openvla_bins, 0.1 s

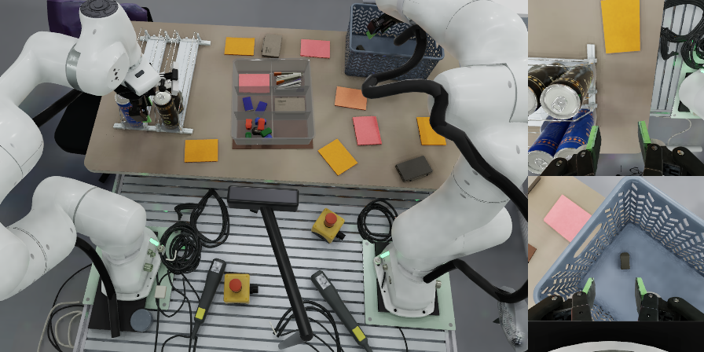R 352 -452 1242, -26 14 95, 84 -45 30, 46. L -311 -170 1054, -1 41 91, 5 91 -41, 46. Camera 1082, 1 -41 -91

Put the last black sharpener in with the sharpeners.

126 132 147 132 125 124 134 128 128 128 128 128 128 133
